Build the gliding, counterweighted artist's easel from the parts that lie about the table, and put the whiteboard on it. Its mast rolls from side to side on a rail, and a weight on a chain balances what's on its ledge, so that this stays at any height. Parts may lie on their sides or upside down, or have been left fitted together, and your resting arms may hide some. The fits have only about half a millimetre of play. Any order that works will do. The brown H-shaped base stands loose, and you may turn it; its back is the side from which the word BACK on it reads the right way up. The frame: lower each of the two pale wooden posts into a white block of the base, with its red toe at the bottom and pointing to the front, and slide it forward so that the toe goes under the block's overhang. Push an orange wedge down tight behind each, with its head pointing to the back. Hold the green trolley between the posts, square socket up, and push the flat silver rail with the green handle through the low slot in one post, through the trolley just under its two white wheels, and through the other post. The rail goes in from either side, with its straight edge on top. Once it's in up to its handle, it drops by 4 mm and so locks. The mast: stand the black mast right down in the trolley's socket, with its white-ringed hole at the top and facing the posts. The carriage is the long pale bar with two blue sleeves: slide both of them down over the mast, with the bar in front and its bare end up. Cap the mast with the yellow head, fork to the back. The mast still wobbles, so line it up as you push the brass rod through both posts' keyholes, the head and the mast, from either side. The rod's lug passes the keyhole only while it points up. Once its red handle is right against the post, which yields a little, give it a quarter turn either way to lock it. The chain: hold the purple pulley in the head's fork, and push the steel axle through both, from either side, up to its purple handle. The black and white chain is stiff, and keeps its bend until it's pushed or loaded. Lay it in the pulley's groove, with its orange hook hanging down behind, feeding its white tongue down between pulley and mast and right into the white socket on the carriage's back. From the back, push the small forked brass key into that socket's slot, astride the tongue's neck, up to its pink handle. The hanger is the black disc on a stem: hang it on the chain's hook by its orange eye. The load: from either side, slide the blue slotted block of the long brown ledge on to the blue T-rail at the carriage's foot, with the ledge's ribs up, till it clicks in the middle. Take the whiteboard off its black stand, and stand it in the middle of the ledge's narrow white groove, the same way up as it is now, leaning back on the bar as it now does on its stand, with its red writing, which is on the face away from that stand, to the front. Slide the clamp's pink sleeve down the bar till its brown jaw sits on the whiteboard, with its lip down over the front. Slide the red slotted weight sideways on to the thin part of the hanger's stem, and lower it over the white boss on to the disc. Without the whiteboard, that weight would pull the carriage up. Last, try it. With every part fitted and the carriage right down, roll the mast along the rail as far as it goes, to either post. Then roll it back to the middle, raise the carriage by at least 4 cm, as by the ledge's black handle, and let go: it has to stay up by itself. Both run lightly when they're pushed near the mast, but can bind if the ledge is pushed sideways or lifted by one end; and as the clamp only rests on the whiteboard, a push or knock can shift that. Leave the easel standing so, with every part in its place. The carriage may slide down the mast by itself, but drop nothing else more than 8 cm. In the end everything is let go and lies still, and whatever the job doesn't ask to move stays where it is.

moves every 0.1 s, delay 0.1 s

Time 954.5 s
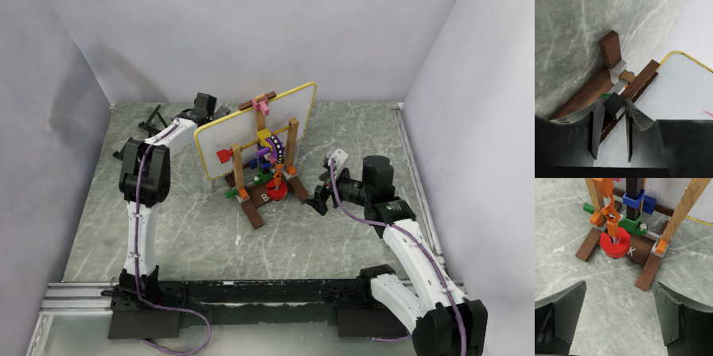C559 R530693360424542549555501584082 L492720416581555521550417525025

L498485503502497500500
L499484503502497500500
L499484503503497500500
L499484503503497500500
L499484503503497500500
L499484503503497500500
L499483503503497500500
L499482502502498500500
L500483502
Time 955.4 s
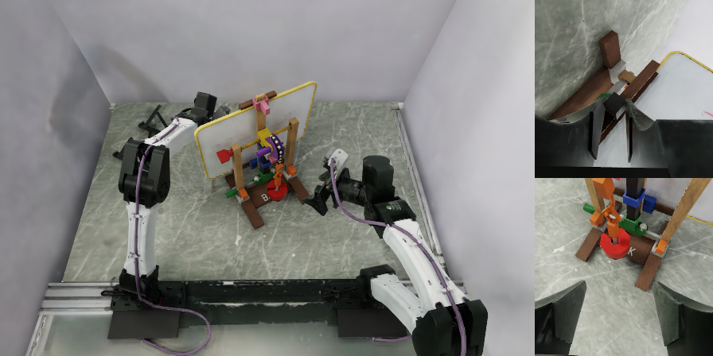C559 R530693360424542549555501584082 L492718416580555523550417525025

L499485502
L500488502
L500489502
L500490502
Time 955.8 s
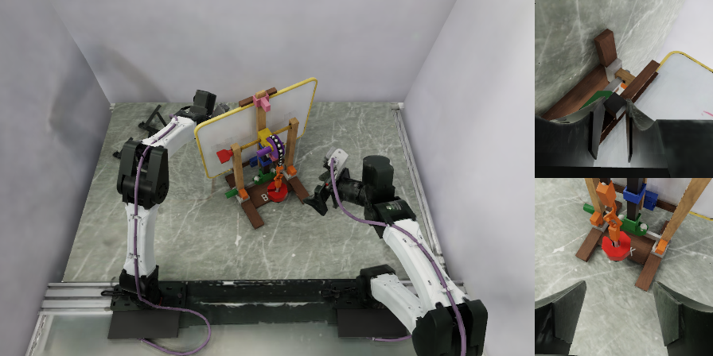C559 R530693360424542549555501584082 L492716416580555523550417525025

L500491502
L500492502
L500492502
L500492502
L500492502
L500492502
L500492502
L498500500500500501500
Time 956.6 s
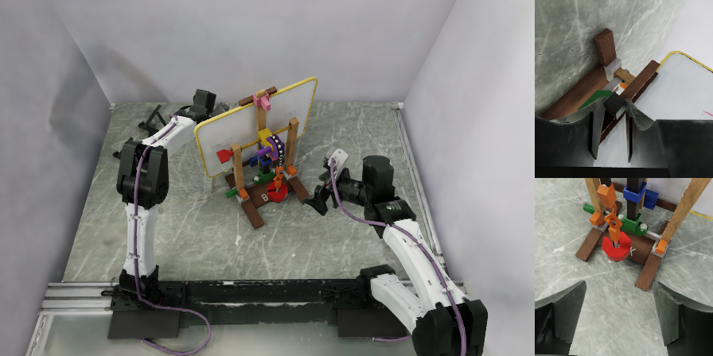C559 R530693360424542549555501584082 L492716416580555523550417525025

L497509497498500503500
L495515494496500504500
L494521492494500506500
L494521492495500505537
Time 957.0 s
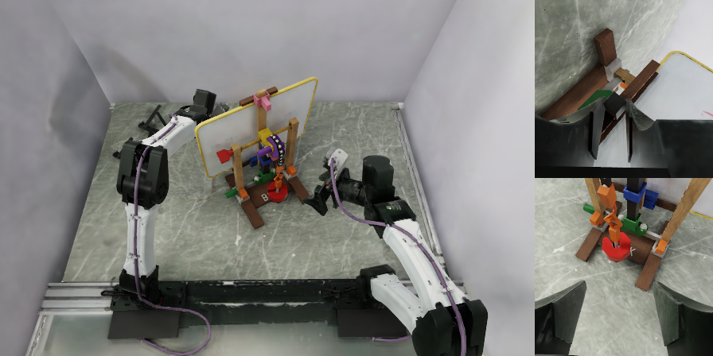C559 R530693360424542549555501584082 L492716416580556523550418526025

L495520492495500505537
L495520493495500505528
L495523492495501505500
L495527492494501505500
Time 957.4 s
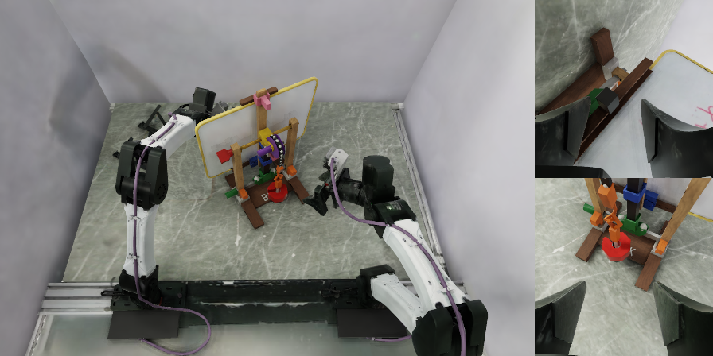C559 R530693360424542549555501584082 L492713417580555524550417525061

L494530490493501506500
L494531490493501506500
L490527491493501505500
L486524492493501505500
L479519493494501505500
L474514492494501504500
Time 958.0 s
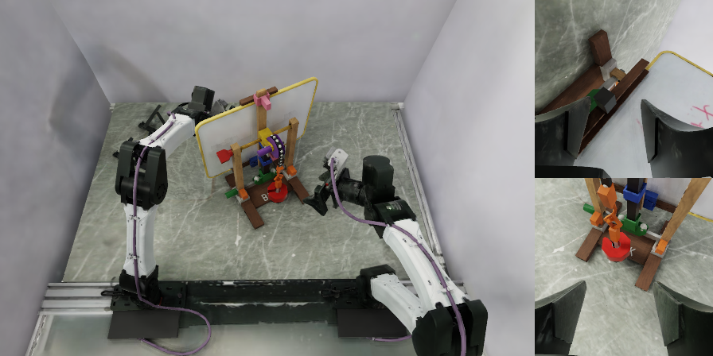C559 R530693360424542549555501584082 L490712418579555526549417525061

L469509491494502504500
L468505490494504503500
L467503490494505503500
L467504488493505502500
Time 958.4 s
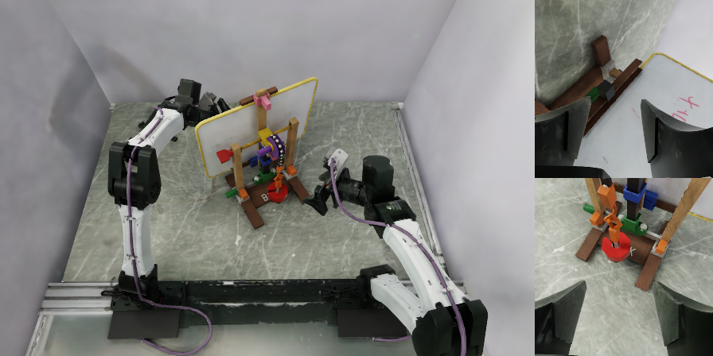C559 R530693360424542549555501584082 L481705421579553530548416523061

L470508485492505502500
L474510484491505502500
L482513484491506502500
L487515485492506501500
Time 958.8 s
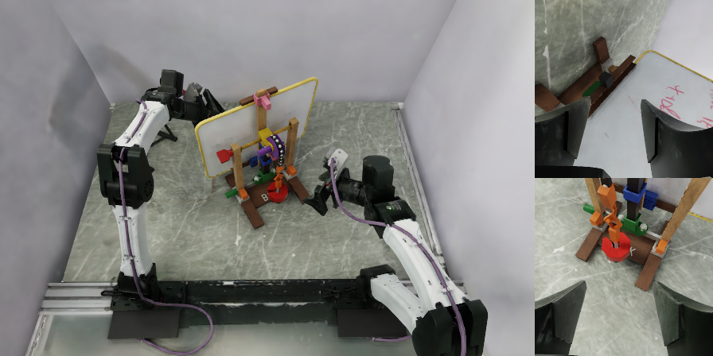C559 R530693360424542549555501584082 L472698423579552532548415521061

L493522484491506501500
L496529483490505502500
L498531484489505502500
L499531485490504502500
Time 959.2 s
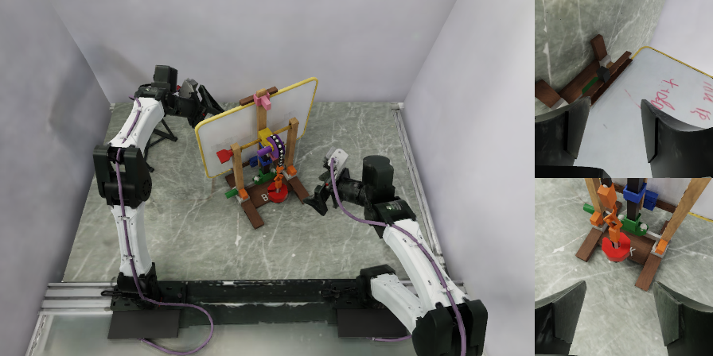C559 R530693360424542549555501584082 L470695422580551531547414520061

L499531486490504502500
L499531487490504503500
L499531487490504503500
L499531487491504503500
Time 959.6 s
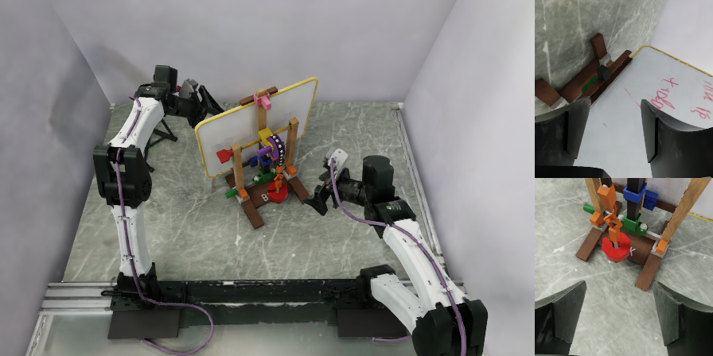C559 R530693360424542549555501584082 L470695422580551531547414520061

L499533487490504503500
L499534487490504503500
L499534487490504503500
L499534487490504502500
L499534487490503502500
L499534487490503502500
L499534487490503503500
L499534487490503503500
L499534487490503503500
L499534487490503502500
L499534487490503502500
L498533488490503502500
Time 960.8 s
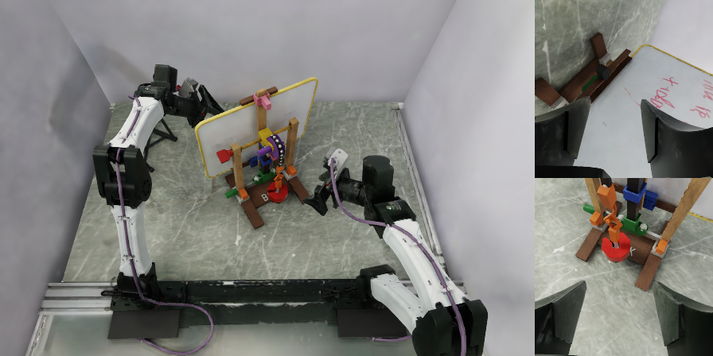C559 R530693360424542549555501584082 L470695422580551530548414520061

L499531489491503502500
L499530489491503502500
L499530489491503502500
L499530489491503502500
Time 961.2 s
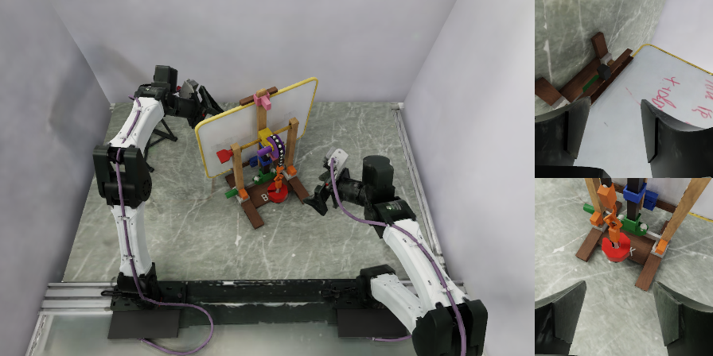C559 R530693360424542549555501584082 L470695421580552530548414519061

L499530489491503502500
L499530489491503502500
L499530489491503502500
L499530489490503502500
L499530489490503502500
L499530490490502502500
L500529491491502502500
L500529491491502502500
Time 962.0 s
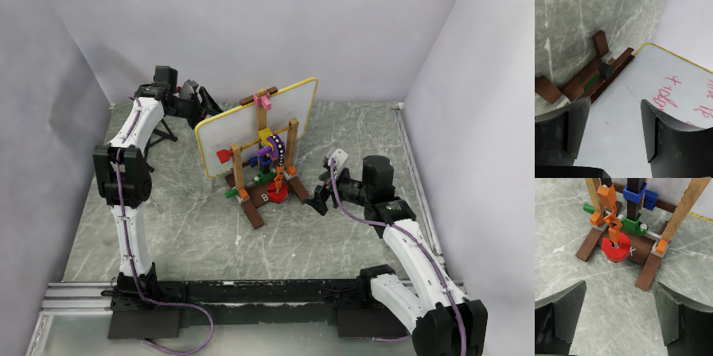C559 R530693360424542549555501584082 L470696421580552529548415520061

L499529491491502502500
L499529491491502502500
L499529491491502502500
L499529491491502502500
L499529491491502502500
L499528492492502502500
L499526493492502501500
L500522496494501501500
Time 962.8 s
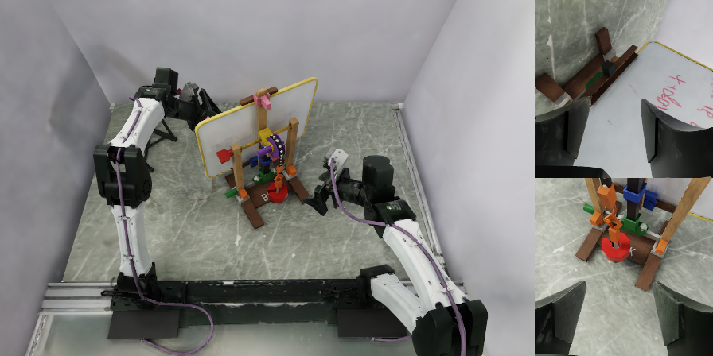C559 R530693360424542549555501584082 L470699419580554526549416522061

L500517498496501500500
L501513498496501500500
L500512499497501500500
L501512499497501500500
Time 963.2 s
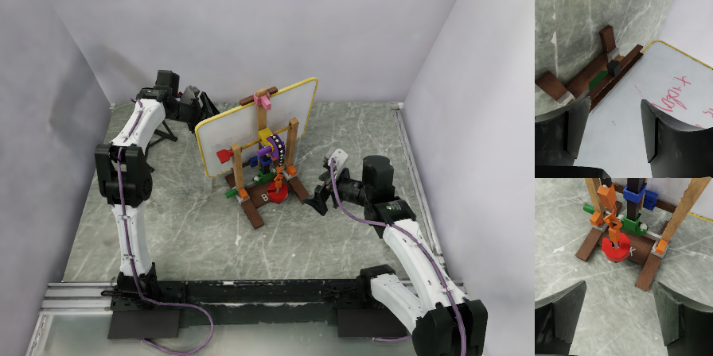C559 R530693360424542549555501584082 L470700419580554525550416523061

L500511500
L501511500
L500511500497500500500
L501511500
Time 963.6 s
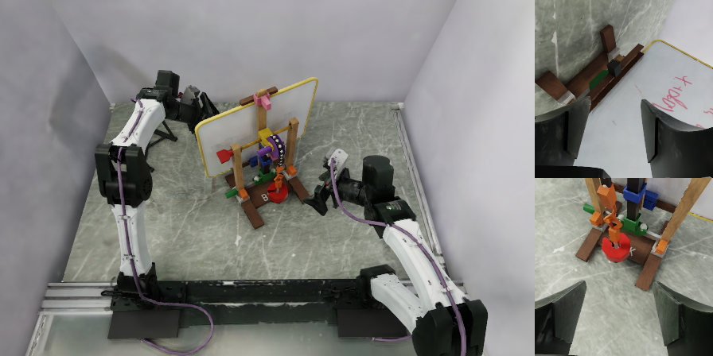C559 R530693360424542549555501584082 L470700419580555525550416523061

L501511500
L501511500
L500511500
L500511500
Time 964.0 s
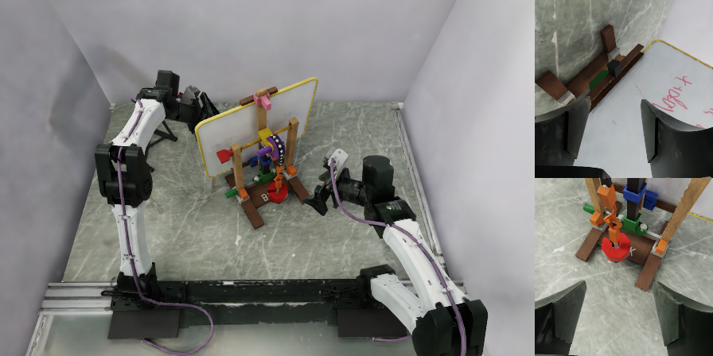C559 R530693360424542549555501584082 L470700419580555525550416523061

L500511500
L501510500
L500510500
L500510501
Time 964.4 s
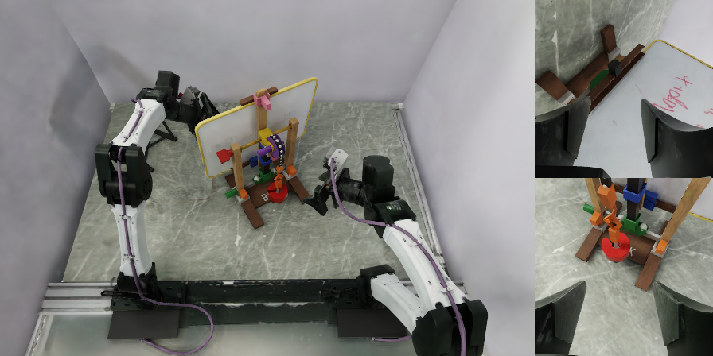C559 R530693360424542549555501584082 L470701419580555525550417523061

done
